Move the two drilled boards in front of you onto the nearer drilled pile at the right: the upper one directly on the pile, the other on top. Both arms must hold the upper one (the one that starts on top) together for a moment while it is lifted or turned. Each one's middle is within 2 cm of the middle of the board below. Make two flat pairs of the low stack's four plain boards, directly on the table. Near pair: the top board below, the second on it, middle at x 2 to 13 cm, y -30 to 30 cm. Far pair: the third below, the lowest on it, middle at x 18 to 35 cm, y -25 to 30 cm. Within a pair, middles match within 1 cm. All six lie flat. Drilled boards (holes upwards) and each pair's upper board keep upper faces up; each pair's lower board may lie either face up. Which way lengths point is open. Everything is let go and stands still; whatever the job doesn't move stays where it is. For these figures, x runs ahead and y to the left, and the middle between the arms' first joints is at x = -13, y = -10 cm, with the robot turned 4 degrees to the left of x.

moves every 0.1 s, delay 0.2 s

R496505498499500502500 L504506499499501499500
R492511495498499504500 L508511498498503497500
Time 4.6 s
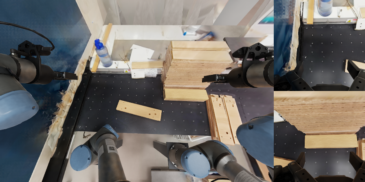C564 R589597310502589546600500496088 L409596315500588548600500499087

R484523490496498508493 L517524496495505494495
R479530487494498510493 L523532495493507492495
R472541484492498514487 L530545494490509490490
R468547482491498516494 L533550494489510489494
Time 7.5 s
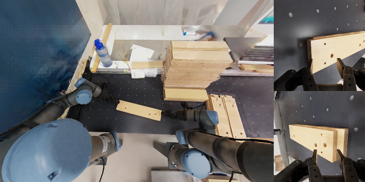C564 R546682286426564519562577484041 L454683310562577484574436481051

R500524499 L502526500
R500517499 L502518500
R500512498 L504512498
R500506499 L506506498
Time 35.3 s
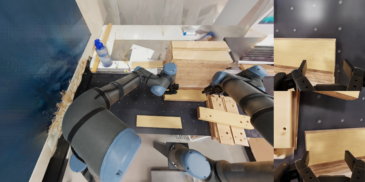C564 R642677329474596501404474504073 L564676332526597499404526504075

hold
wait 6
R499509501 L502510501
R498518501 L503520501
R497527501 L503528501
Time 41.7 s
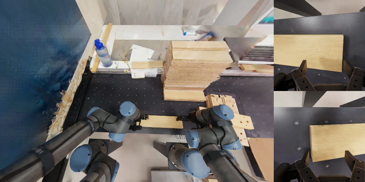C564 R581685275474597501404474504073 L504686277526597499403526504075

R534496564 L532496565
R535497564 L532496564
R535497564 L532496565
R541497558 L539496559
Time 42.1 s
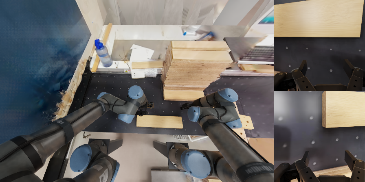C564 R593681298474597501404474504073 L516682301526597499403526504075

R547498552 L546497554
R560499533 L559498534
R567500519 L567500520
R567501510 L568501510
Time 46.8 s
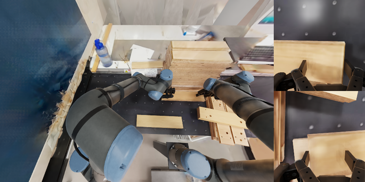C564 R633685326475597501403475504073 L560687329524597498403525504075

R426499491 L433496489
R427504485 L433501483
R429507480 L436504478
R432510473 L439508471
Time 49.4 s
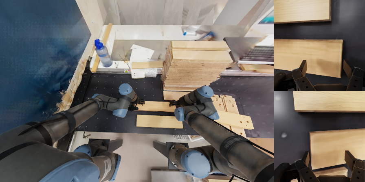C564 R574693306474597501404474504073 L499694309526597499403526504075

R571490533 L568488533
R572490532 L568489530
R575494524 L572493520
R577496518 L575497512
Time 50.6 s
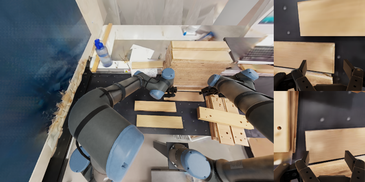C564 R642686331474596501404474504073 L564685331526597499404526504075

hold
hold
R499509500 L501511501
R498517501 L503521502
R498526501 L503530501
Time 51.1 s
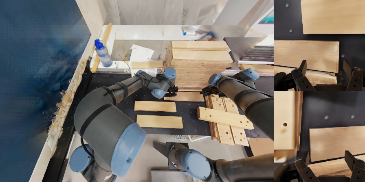C564 R644686332474596501404474504073 L566686332526597499404526504075

R498528500 L502532500
R498524499 L501525500
R497517499 L502518500
R497510500 L503510499
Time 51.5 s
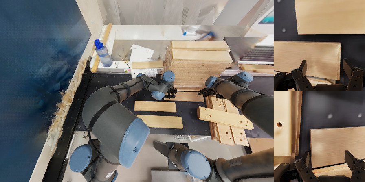C564 R643695332474597501404474504073 L567695332526597499404526504075

R496508500 L504508499
R495504500 L504504500
R495501499 L505501500
R496497499 L504498500
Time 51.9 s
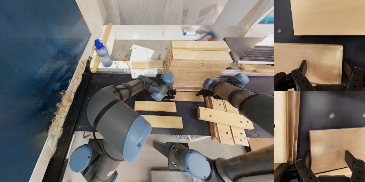C564 R643698332474597501404474504073 L568699332526597499403526504075

R497494500 L503496499
R496486498 L502487497
R495479496 L501477495
R495482496 L501479496
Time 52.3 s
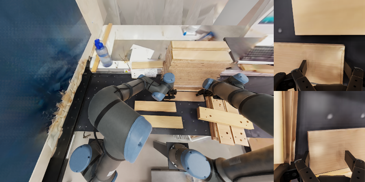C564 R642698332474597501404474504073 L568699332525597499403525504075

R496492498 L502489498
R497499500 L503498499
R497499501 L503498499
R497499500 L503498499
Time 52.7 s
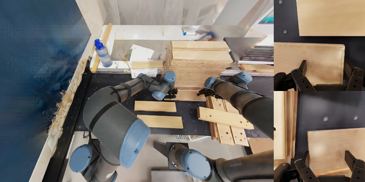C564 R641693331474597501403474504073 L568694331525597499403525504075

R497499500 L503498499
R497499500 L503498499
R497500500 L503498499
R491495498 L497493497
R485491495 L491489494
R473482490 L479480489
R465477487 L471475486
R450476486 L457474485
R442480487 L448478487
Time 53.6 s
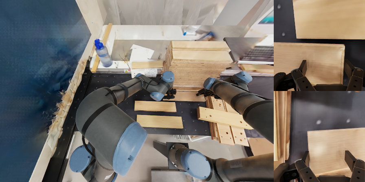C564 R635689328475597501403475504073 L562690329525597499403525504075

R430489489 L437486488
R426495491 L433492490
R425500485 L431498485
R427501479 L433499479
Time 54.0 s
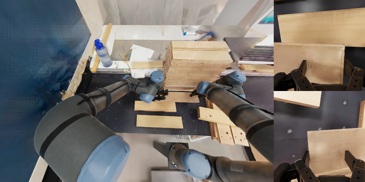C564 R615683324475597501403475504073 L541684324525597498403525504075

R430502472 L437500472
R431503470 L438501469
R439505471 L446504471
R446508474 L453507474
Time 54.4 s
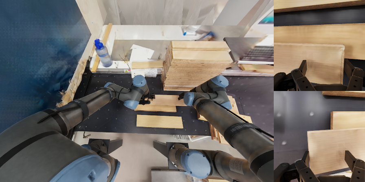C564 R589684315475597501403475504073 L516685315525597498403525504075

R467516484 L474514484
R482521492 L489520492
R494519499 L502518499
R495513499 L502513499
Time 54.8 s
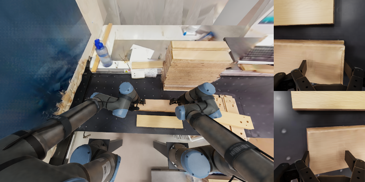C564 R573688307475597501403475504073 L500689307525597499403525504075

R496506500 L504506500
R496505500 L504504500
R500502500 L500502500
R503502499 L497501500
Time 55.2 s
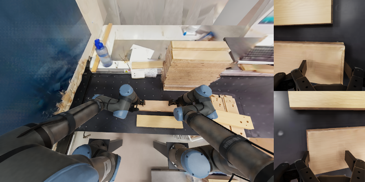C564 R573693307475597501403475504073 L499694307525597499403525504075

R503500499 L497500500
R502500500
hold
hold
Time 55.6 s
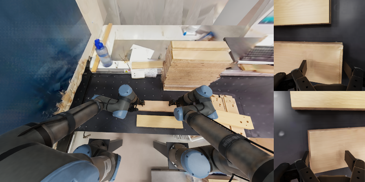C564 R574694307474597501404474504073 L499694307526597499403526504075

R501492500 L499493500
R502485500 L498485500
R503470501500500500509 L497471500500500500507
R504462501500500500509 L497461501500500500507
R505455501501500500513 L496456501500500500511
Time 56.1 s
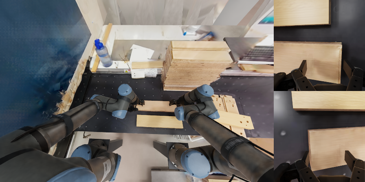C564 R574690306474597501404474504073 L498691307526597498403526504075

R505457500 L496456502500500500505
R504466500500500500506 L496467501501500500505
R503476500 L497476501
R501489500 L499489500
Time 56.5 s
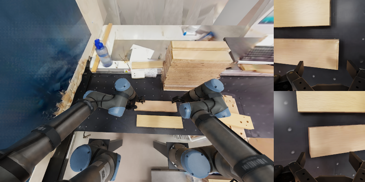C564 R576675307474597501403474504087 L497676307526597498403526504086

R500495500 L500495501
hold
hold
hold
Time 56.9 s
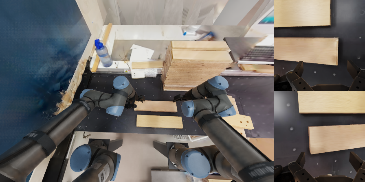C564 R576671307474597500403474504088 L496672307526597499403526504087

hold
hold
hold
hold
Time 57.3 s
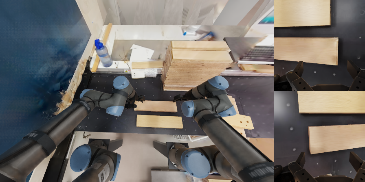C564 R576671307474597501403474504088 L496672307526597499403526504087

hold
hold
hold
hold
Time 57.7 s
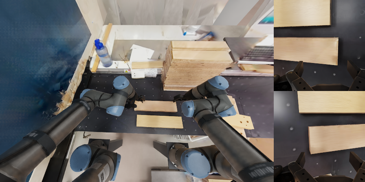C564 R576671307474597501403474504088 L496672307526597499403526504087

hold
hold
hold
hold
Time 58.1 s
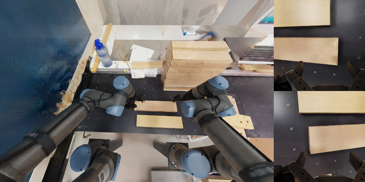C564 R576671307474597501403474504088 L496672307526597499403526504087

done
